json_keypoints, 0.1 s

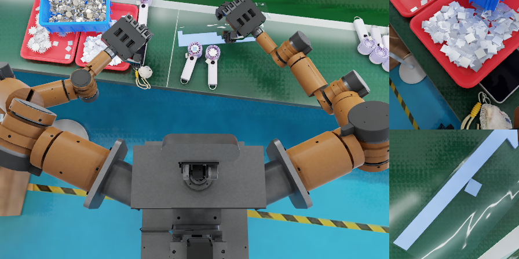R 648 -133 50, 15 24 -96, -98 -7 -17, 62, tips -95 -72 150, -111 -134 153, -87 -153 152, -37 -90 43, -19 -109 35. L 495 240 116, 7 8 -99, 99 -8 7, 63, tips -95 71 152, -112 136 153, -88 155 151, -37 90 42, -19 109 35. Camera -154 20 1358, 23 -1 -97, 0 -100 1
{"right": {"points": [630.9, -161.7, 165.4, 688.5, -130.2, 57.0, 608.3, -136.1, 43.3], "thumb": [-95.0, -72.1, 150.4], "index": [-111.2, -134.4, 153.5], "middle": [-87.0, -153.1, 151.8], "ring": [-37.1, -90.3, 42.9], "little": [-18.7, -109.0, 35.1]}, "left": {"points": [485.9, 231.2, 234.9, 536.1, 236.9, 118.4, 453.4, 243.5, 112.7], "thumb": [-94.9, 71.0, 151.6], "index": [-112.1, 136.4, 153.4], "middle": [-87.8, 154.8, 151.3], "ring": [-36.8, 90.4, 42.5], "little": [-18.6, 109.2, 34.6]}}

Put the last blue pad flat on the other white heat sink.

{"right": {"points": [632.0, -170.4, 160.5, 689.0, -139.1, 51.9, 609.9, -144.8, 38.5], "thumb": [-95.2, -72.2, 150.3], "index": [-111.3, -134.5, 153.5], "middle": [-87.5, -153.7, 151.8], "ring": [-37.6, -90.7, 42.3], "little": [-18.8, -109.1, 35.2]}, "left": {"points": [485.8, 231.4, 234.9, 535.7, 237.3, 118.4, 453.8, 243.8, 112.8], "thumb": [-94.4, 71.6, 151.1], "index": [-112.4, 136.8, 153.4], "middle": [-88.0, 155.1, 151.2], "ring": [-37.1, 90.7, 42.3], "little": [-18.7, 109.4, 34.6]}}
